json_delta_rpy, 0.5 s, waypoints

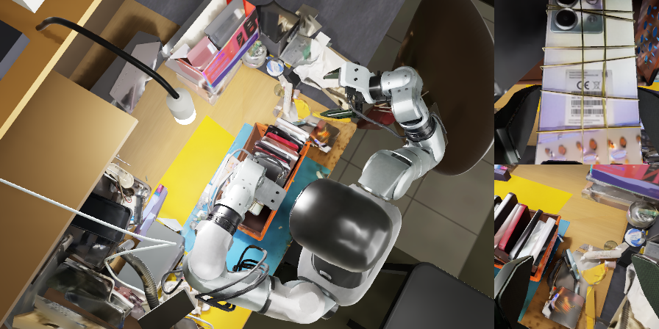R 175 -268 184, 72 38 -59, 43 -90 -7, 82. L 234 -7 122, 12 1 -99, -4 100 0, 76. Camera 134 123 1142, 11 -17 -98, -84 -54 0

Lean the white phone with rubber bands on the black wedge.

{"right": {"position": {"x": 0.0, "y": -0.1, "z": 0.1}}, "left": {"position": {"x": -16.2, "y": 0.1, "z": -22.8}, "rotation": {"roll": 0.5, "pitch": -0.7, "yaw": -0.2}, "grip": 0.43}}
